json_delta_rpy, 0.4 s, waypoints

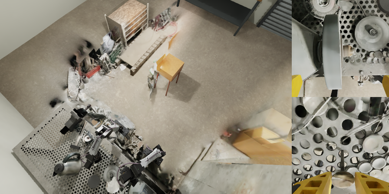R 343 -176 75, -1 -1 -100, -42 -91 1, 25. L 273 170 312, 47 -2 -88, -3 -100 0, 94. Camera 78 199 1639, -31 -25 -92, -63 78 0

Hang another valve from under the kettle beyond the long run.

{"right": {"position": {"x": -9.9, "y": 1.1, "z": -57.4}, "rotation": {"roll": 0.4, "pitch": -1.1, "yaw": 0.5}, "grip": 0.00}, "left": {"position": {"x": 0.0, "y": 0.0, "z": 0.2}}}
